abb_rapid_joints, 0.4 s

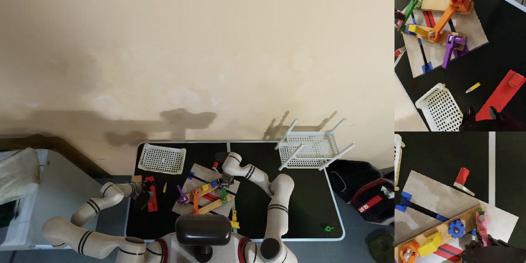R joints 66 91 -123 -79 -109 -96 -122, 338 -128 134, 0 0 -100, 3 -100 0, 12. L joints -17 -48 123 111 95 46 -79, 322 268 151, 32 -30 -90, -64 63 -44, 34. Camera -12 21 1329, 50 0 -87, 0 -100 0
T_ROB_R: MoveAbsJ [65.6,90.5,-123.1,-78.5,-108.8,-95.6,-122.3], vmax, fine, tool0;
T_ROB_R: g_MoveTo 12.4;
T_ROB_L: MoveAbsJ [-17.0,-47.9,122.9,111.2,94.9,45.5,-79.2], vmax, fine, tool0;
T_ROB_L: g_MoveTo 33.6;

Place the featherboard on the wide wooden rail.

T_ROB_R: MoveAbsJ [65.5,90.5,-123.1,-78.9,-109.2,-95.4,-122.1], vmax, fine, tool0;
T_ROB_R: g_MoveTo 26.5;
T_ROB_L: g_MoveTo 33.9;
